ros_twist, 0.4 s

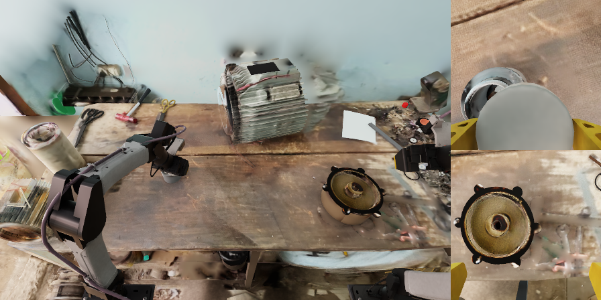R 268 -446 301, 46 1 -89, -3 -100 -3, 94. L 412 269 99, 37 -12 -92, -30 -95 0, 65. Camera -114 58 820, 64 2 -76, 0 -100 -2

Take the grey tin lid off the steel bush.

right_twist: {linear: {x: 0.000, y: 0.000, z: 0.000}, angular: {x: 0.00, y: 0.00, z: 0.00}}
right_gripper: {position: 0.094}
left_twist: {linear: {x: -0.112, y: -0.133, z: -0.127}, angular: {x: 0.01, y: 0.01, z: -0.41}}
left_gripper: {position: 0.024}
